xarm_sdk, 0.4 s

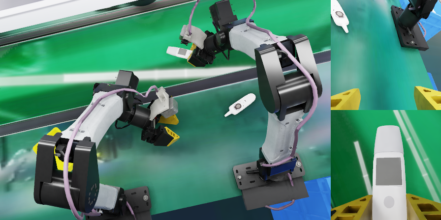R 416 -99 38, 24 58 -78, 87 -48 -8, 31. L 165 12 109, -40 -77 -50, -87 14 48, 56. Camera -4 7 877, 29 2 -96, -21 -97 -9
right.set_servo_cartesian([416.2, -99.4, 37.8, -174.0, -38.6, 57.6])
right.set_gripper_position(277)
left.set_servo_cartesian([165.4, 12.4, 109.3, 136.1, -46.2, -64.1])
left.set_gripper_position(500)

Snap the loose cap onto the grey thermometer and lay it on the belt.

right.set_servo_cartesian([440.4, -97.3, 11.0, -178.5, -40.1, 58.5])
right.set_gripper_position(0)
left.set_servo_cartesian([165.4, 12.3, 109.4, 136.1, -46.2, -64.1])
left.set_gripper_position(506)
